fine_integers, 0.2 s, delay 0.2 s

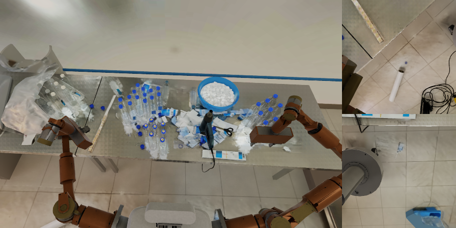R 358 -445 405, 4 -2 -100, 0 -100 2, 84. L 355 450 396, 26 2 -97, -67 -72 -19, 84. Camera -82 0 1304, 56 1 -83, 4 -100 1
35798,-44491,40537,31255,5,598,8400,35524,44954,39577,-27911,11252,-3532,8370

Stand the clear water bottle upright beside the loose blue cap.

35778,-44502,40500,31236,47,617,8400,36052,41239,39328,-28220,12544,-2793,8370
